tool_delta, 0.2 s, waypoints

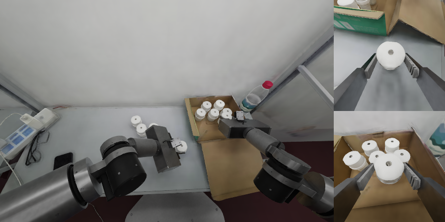R 289 484 280, -2 65 76, 100 2 2, 47. L 72 515 154, 62 75 24, 35 0 -94, 46. Camera 584, 3 84 54, 100 -4 0

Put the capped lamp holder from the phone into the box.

R470503524500501499489 L494502507500500499489
